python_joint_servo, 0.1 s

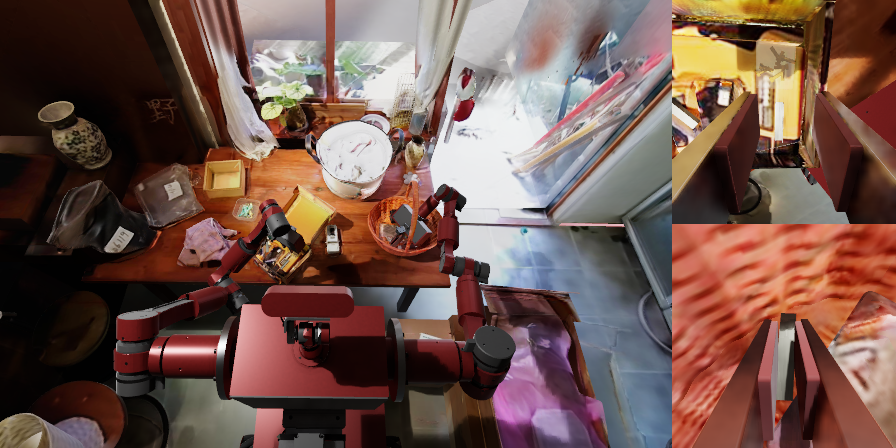R joints 157 -79 -82 -14 27 112 -129, 533 -283 31, -38 55 -74, 85 52 -6, 8. L joints -121 -105 138 -102 -19 125 -26, 455 124 137, 5 -11 -99, -57 -82 6, 28. Camera -160 -45 1350, 51 0 -86, 1 -100 1
right.servo_j([2.737, -1.376, -1.438, -0.241, 0.472, 1.957, -2.248])
right.gripper.move(0.008)
left.servo_j([-2.118, -1.830, 2.400, -1.779, -0.336, 2.189, -0.457])
left.gripper.move(0.028)

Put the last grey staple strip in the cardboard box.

right.servo_j([2.774, -1.324, -1.402, -0.224, 0.482, 1.987, -2.192])
right.gripper.move(0.000)
left.servo_j([-2.107, -1.836, 2.320, -1.819, -0.371, 2.168, -0.467])
